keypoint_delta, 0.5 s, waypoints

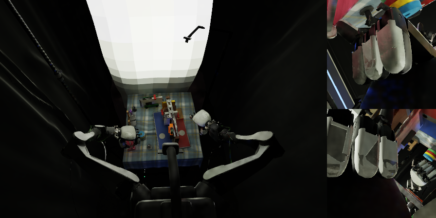R 228 1079 539, -43 90 1, 50 24 -83, 93, tips 37 135 71, 40 13 87, 26 79 3, 39 82 -12, 57 74 -22. L -191 1123 405, 21 80 -57, 93 1 36, 18, tips 24 -94 79, 24 -54 83, 19 -76 14, 35 -76 4, 52 -75 -7. Camera 1162, 1 85 52, 100 -1 0

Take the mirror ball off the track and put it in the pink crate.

L501501503516497504490498494t500497501i500502501
